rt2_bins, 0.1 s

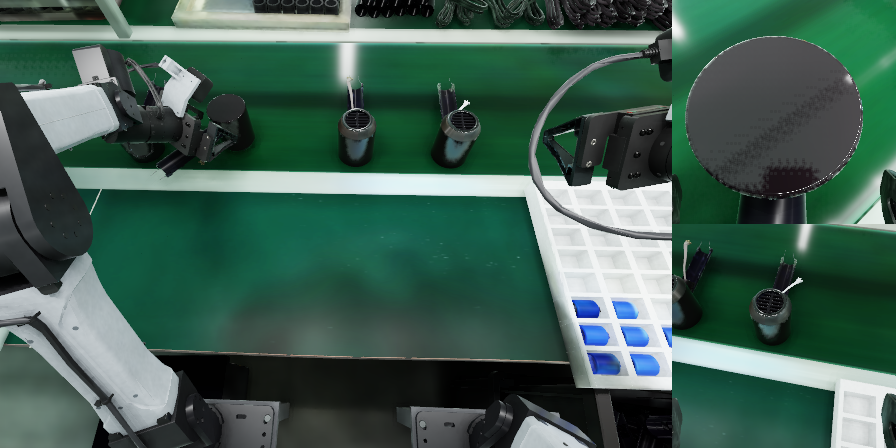R 322 -269 283, 77 17 -61, 21 -98 0, 98. L 504 263 83, 59 -47 -66, -61 -79 2, 97. Camera 55 5 571, 45 3 -89, 3 -100 -1

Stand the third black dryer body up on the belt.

0 128 128 128 128 128 128 0 126 129 129 128 127 142 1
